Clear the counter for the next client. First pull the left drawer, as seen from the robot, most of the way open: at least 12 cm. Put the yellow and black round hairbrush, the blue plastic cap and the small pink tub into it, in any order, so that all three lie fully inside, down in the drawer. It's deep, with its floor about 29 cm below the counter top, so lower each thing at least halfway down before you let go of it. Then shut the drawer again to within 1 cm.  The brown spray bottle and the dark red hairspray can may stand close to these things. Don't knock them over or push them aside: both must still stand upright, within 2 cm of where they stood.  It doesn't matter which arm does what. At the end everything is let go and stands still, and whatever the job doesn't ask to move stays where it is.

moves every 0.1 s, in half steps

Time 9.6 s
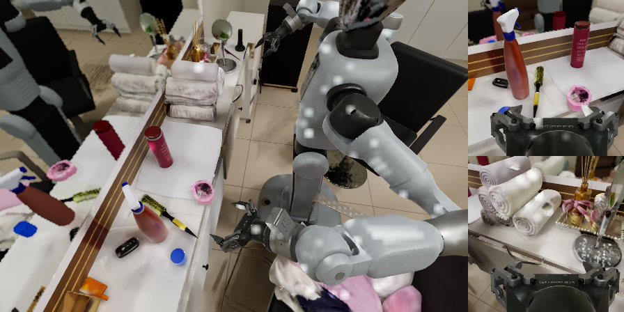C555 R532667528424561479475502597102e670626506 L491659306429555543553502585102e633631286

L503524494500496498460
L505546487500494496460
L512580477499488492460e523468510
L515602468497484492473e525460510
L523622464499480488485
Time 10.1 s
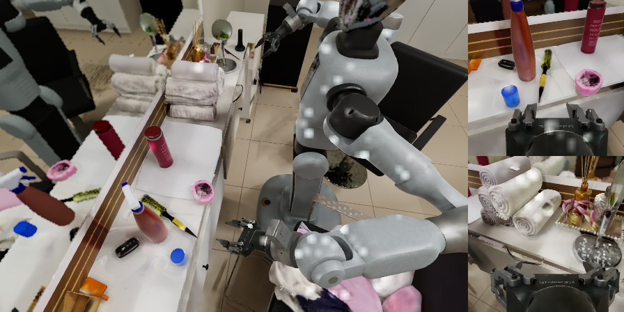C555 R532667528424561479475502597102e670626506 L493677300428559535545501589050e636627288

L521622464499480490493
L517620464499480492500
L515620464499478494500e505510506
L511622465500478496500e498518504
L513624467500480496500
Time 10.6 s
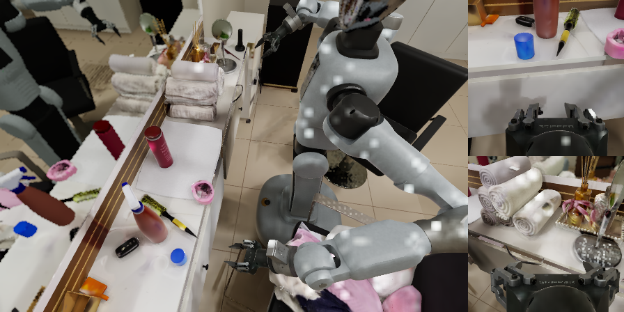C555 R532667528424561479475502597102e670626506 L496707291426564521528501596046e637631290

L505618469502482498500
L497614472502482500500
L484590481500486500500
L477568494500492500500
L482532498
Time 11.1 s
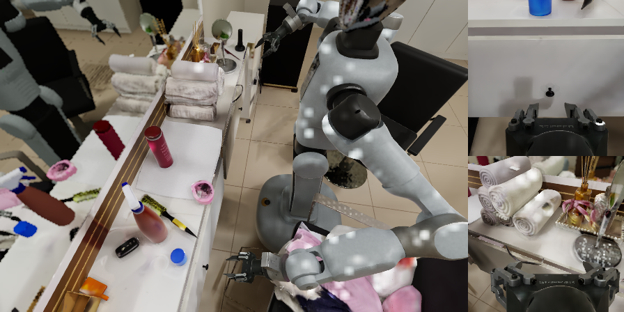C555 R532667528424561479475502597102e670626506 L494729287424564513517501599046e632643291

L494510499
hold
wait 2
L478514502
L460528506
L449540511
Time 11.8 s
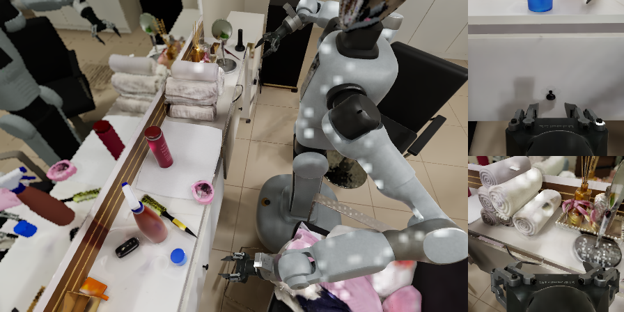C555 R532667528424561479475502597102e670626506 L488733288424563513517501599046e627647289

L447548509
L446550507
L452548505
L466538503
L476526502
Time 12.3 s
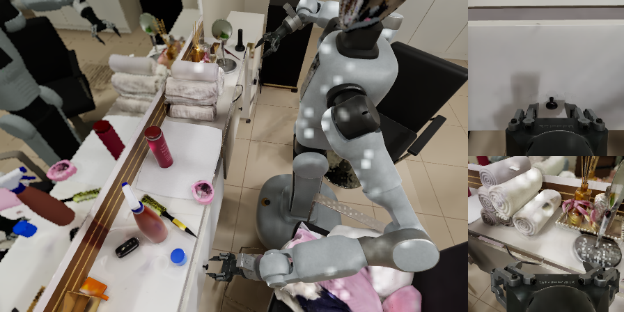C555 R532667528424561479475502597102e670626506 L476743290424564513517501599046e616656287

L490512501
L496504500
hold
hold
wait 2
L500500500500500500460
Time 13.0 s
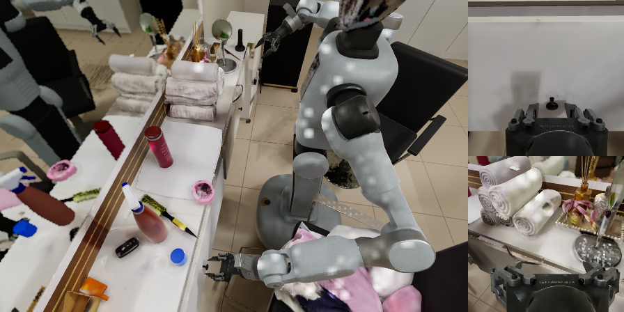C555 R532667528424561479475502597102e670626506 L475744290424564513517501599041e615657287

L500500500500500500460
L500500500500500500465
L500500498500500500479
L500500498500500500479
L500500498500500500479
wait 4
L506500497
L514500497
L527500493
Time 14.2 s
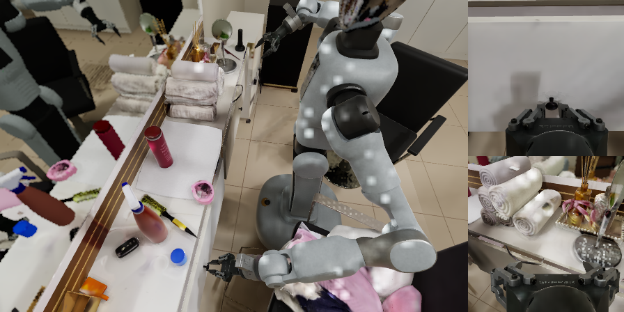C555 R532667528424561479475502597102e670626506 L477744290424564513517501599022e616656287

L537500490
L543500490
L545500490
L547500489
L547500489
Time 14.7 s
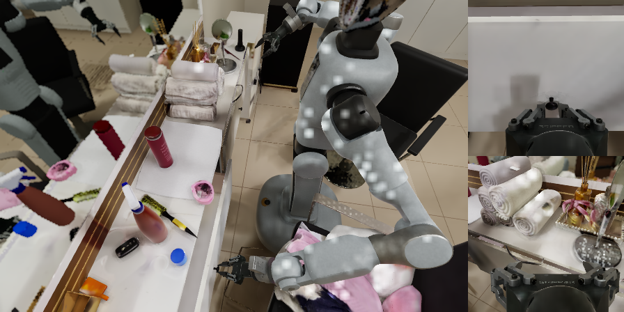C555 R532667528424561479475502597102e670626506 L487744288424564513517501598022e623652289

L549500489
L549500489
L549500489
L547500489
L547500489
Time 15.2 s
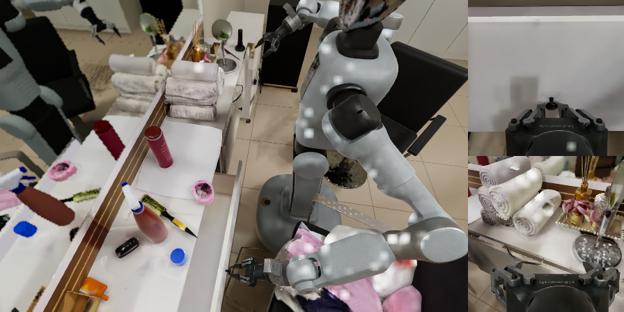C555 R532667528424561479475502597102e670626506 L498744286424564513517501598022e631647292

L547500489
L549500489
L549500489
L547500489
L545500492
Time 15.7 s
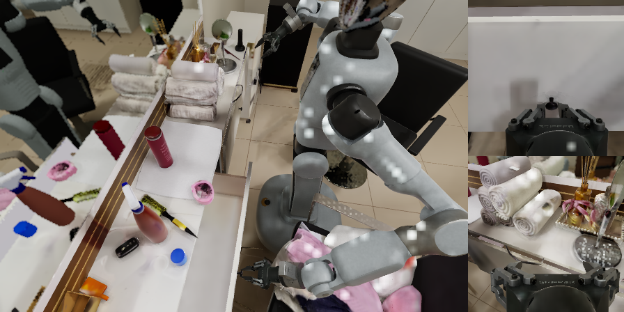C555 R532667528424561479475502597102e670626506 L509744284424564513517501598022e637642295

L537500492
L529500493
L516500496
L508500497
L504500498
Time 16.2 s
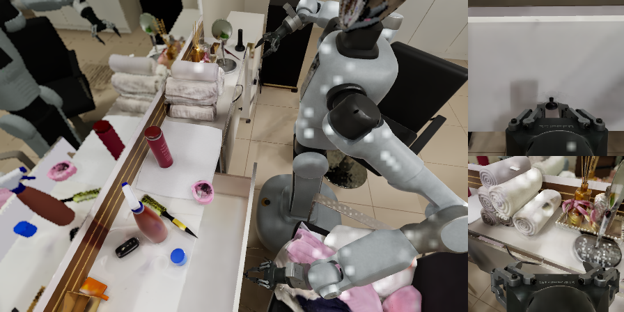C555 R532667528424561479475502597102e670626506 L513744283424564513517501598022e639640296

L504500498
L504500498
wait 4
L506494497500500500540
L512490497500500500540
L522476498500500500540
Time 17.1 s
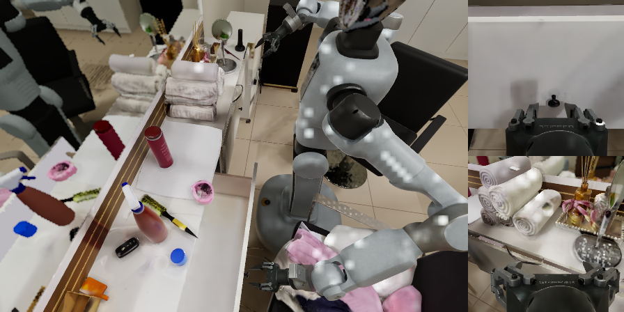C555 R532667528424561479475502597102e670626506 L516743282424564512517501599053e641637297

L527462505502502500540
L531442525502508498540
L531428547502516496531
L532424585504528496515
L537424609505534493500
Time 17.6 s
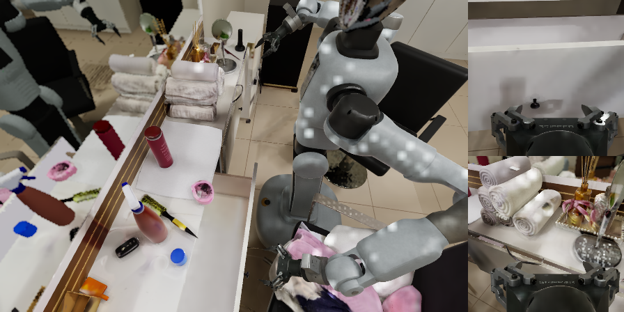C555 R532667528424561479475502597102e670626506 L526728292429567523529498596101e647623299

L538432625508540495500
L537438631508542497500e516462517
L535446633510542499500e516486523
L531446634512542503500
L525448634513542505500
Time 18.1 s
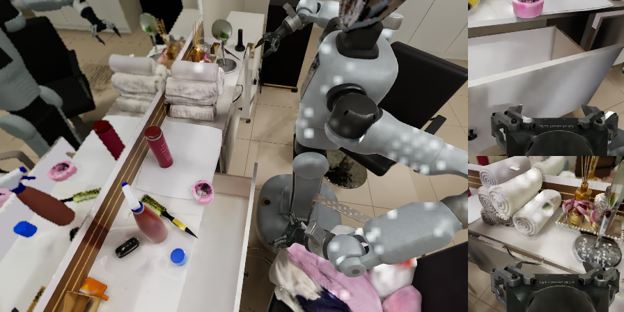C555 R532667528424561479475502597102e670626506 L536714324444565552561490579102e649614301

L521450637513542505500e502514504
L508450642513542507500e498538498
L491448639511538509500
L477450639509538507500
L463452640509538507500
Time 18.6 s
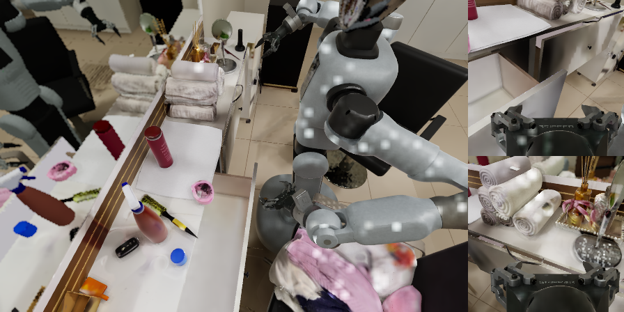C555 R532667528424561479475502597102e670626506 L535703356462557573584488553102e642620294

L440456628503536508500e397580413
L427460619501532506500e361588407
L410464605496528504500
L402470592492526501500
L392472569484524498500
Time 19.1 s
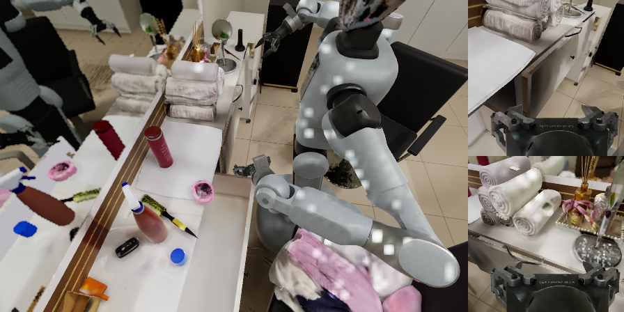C555 R532667528424561479475502597102e670626506 L513694383481559579595490531102e600632273

L388476549477520494500
L390476510471516491500e243316476
L399482477465512487500e277246525
L406480447456506486500
L411480410448498483500
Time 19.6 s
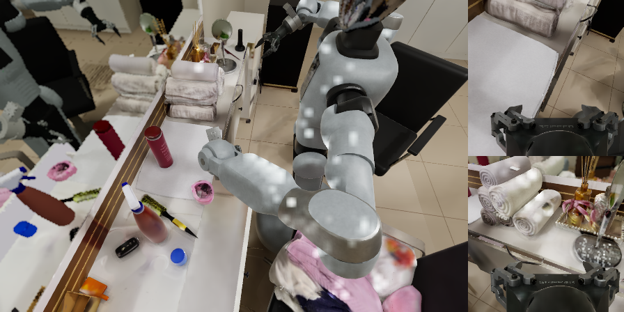C555 R532667528424561479475502597102e670626506 L489687381498580559596485524102e546592274

L423474391446492481500
L430472376442490483500e448364585
L438476373444488485500e453348615
L441478369445486487500
L455494392455488490500
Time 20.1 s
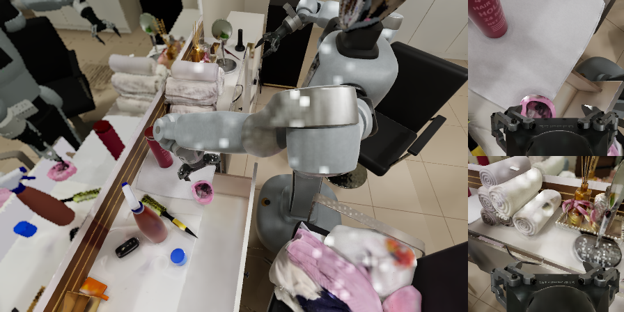C555 R532667528424561479475502597102e670626506 L475682352508598517591486540102e532560298

L466506421465492493500e461442600
L488512457482496496500e476470561
L494502482492498499500
L499500494
hold
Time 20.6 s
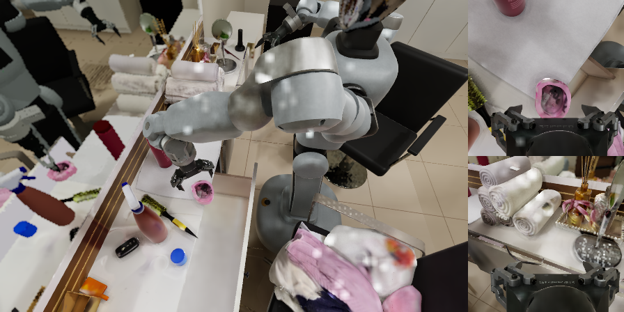C555 R532667528424561479475502597102e670626506 L472683345510599506589488544102e528554309

hold
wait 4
L508524499
L514546499
L518564500e475510516
L515568505e471508529
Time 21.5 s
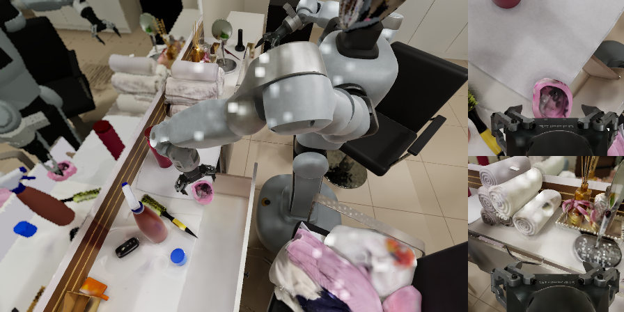C555 R532667528424561479475502597102e670626506 L474692345510599506589488544102e525556311

L510554499
L508538499
L502516502e490494523
L500506504e496490522
hold
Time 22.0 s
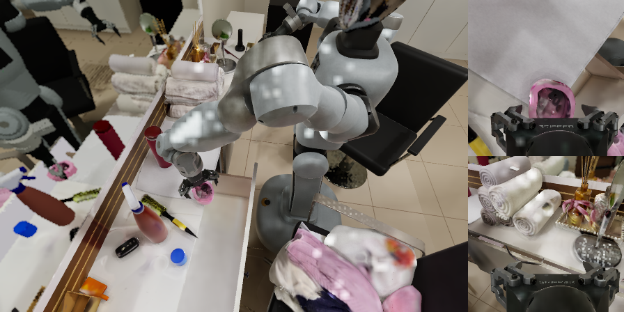C555 R532667528424561479475502597102e670626506 L475698345511599505589488544102e521556315

hold
hold
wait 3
L500500500502500500460
L500500500502500500460
L500500498500500500460
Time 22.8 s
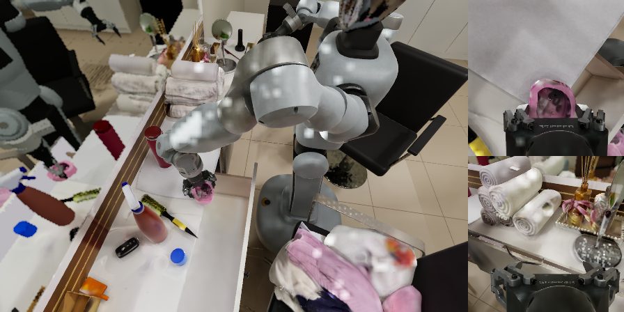C555 R532667528424561479475502597102e670626506 L475698345511599506589488544077e521556315

L498498500500500500460
L498498500500500500460
L498500500500500500460
hold
hold
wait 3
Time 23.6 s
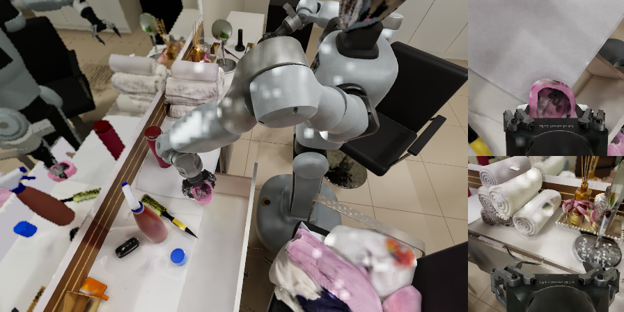C555 R532667528424561479475502597102e670626506 L475698345511599506589488544077e521556315

hold
hold
hold
hold
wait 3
L500478500
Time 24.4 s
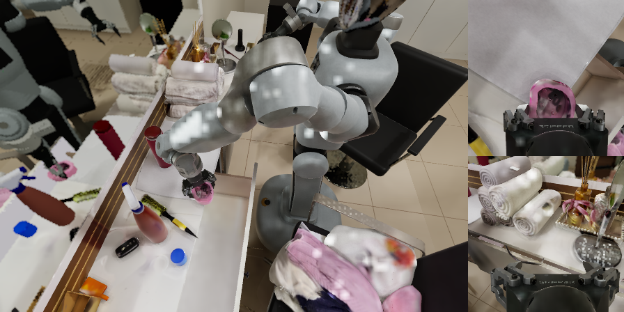C555 R532667528424561479475502597102e670626506 L475698345511599506589488544077e522555315

L500458500
L502438496500504504490e539446528
L511432493501510506490e552436535
L527446483500522516490
L540466478500532522490
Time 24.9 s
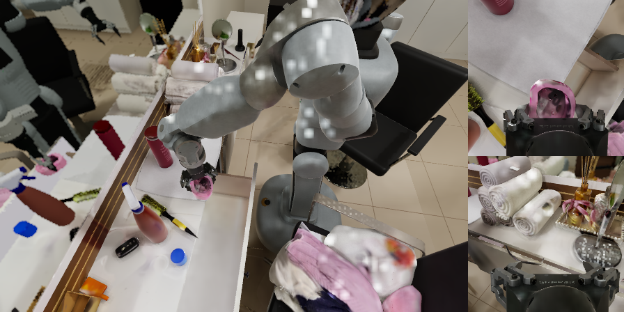C555 R532667528424561479475502597102e670626506 L476684342502600504594496533077e533545318

L566494478500546526490e595462465
L576514475499556532490e600470458
L584538476495552529490
L581554484495546527490
L562562492498532516490
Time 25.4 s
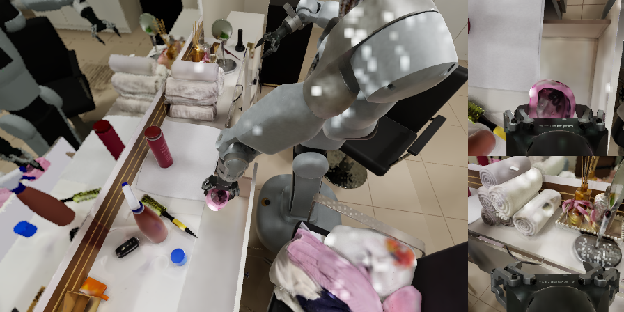C555 R532667528424561479475502597102e670626506 L490690335476597504596524489077e551540310

L548566499499518506490
L520540500498508504490
L514514501e496512484
Le505506487
hold
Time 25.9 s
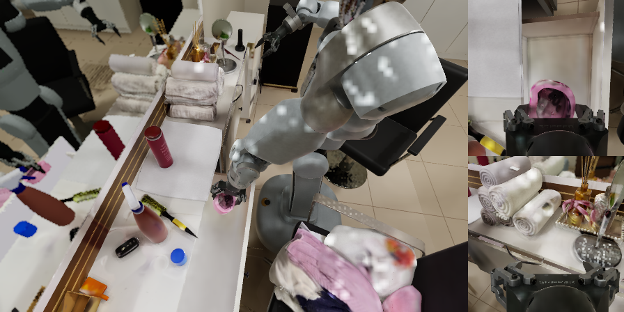C555 R532667528424561479475502597102e670626506 L494696335474596504595527483077e547544306

hold
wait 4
L500530502499500492490
L502558502499500486490
L500594498496500478490
L500616498495500472490
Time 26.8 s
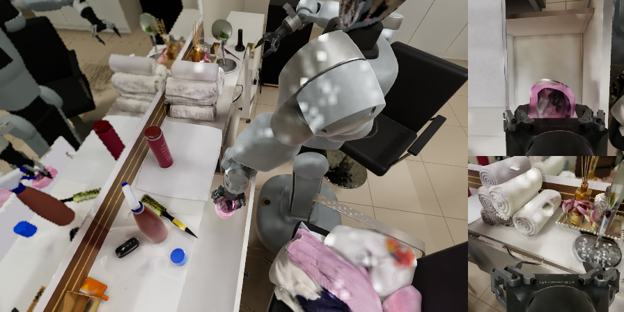C555 R532667528424561479475502597102e670626506 L496710335486599503597514482077e533553306

L498622498496498474490e387606497
L492616499496498480490e405608499
L492620499497500490490
L490624497
L498628496
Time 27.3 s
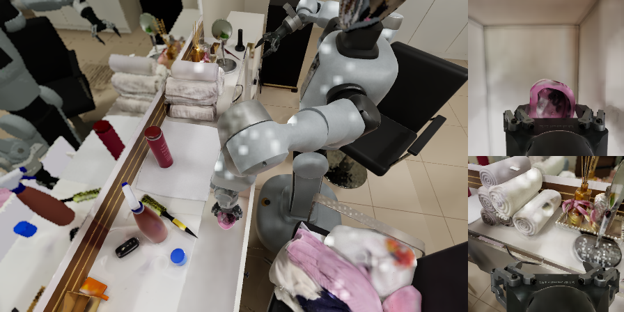C555 R532667528424561479475502597102e670626506 L496741335498600500598502483077e510580308

L496628498e454622500
L496620500e466616501
L494610497
L492578499
L490552501
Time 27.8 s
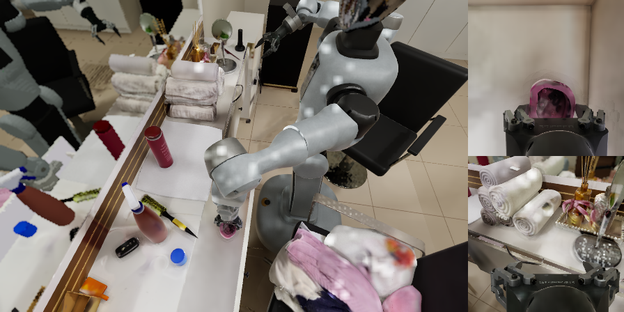C555 R532667528424561479475502597102e670626506 L496767335498600500598502483077e502603310

L490524503
L494508503
L496500504
L496500504
hold
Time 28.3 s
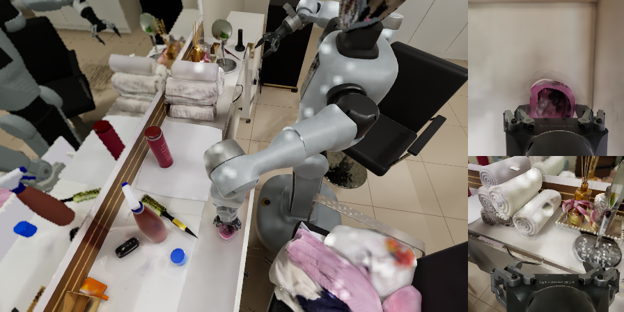C555 R532667528424561479475502597102e670626506 L495769335498600500598502483077e502606311

hold
hold
hold
L502494500500500500514
L500486500500500500514
